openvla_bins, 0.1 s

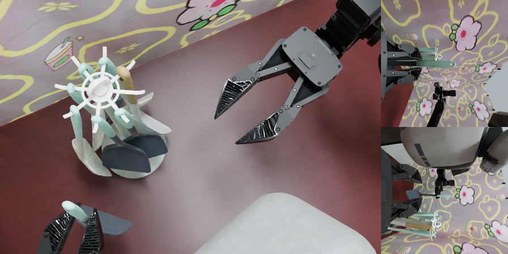R 55 -1 641, -77 63 -7, -64 -76 16, 41. L -141 116 629, 34 -93 12, 94 34 -6, 18. Camera 1017, 0 -21 -98

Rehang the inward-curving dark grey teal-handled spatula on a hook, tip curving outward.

130 132 128 126 127 128 114 128 128 128 128 128 128 0
